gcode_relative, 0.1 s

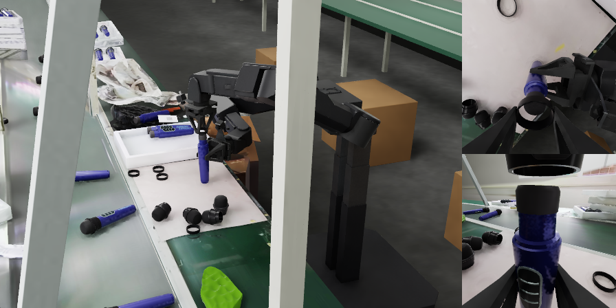R 582 -11 107, 85 52 3, 52 -85 0, 36. L 585 -16 207, 1 0 -100, -84 -55 0, 41. Base. Camera 1093 1866 995, -28 -87 -41, -95 31 0

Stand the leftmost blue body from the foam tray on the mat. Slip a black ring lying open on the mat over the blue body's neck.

T1 G91 G1 X0.0 Y0.0 Z0.0 A0.0 B0.0 C0.0 S19.6
T2 G91 G1 X-0.8 Y0.2 Z-0.7 A0.0 B0.0 C0.0 S34.6
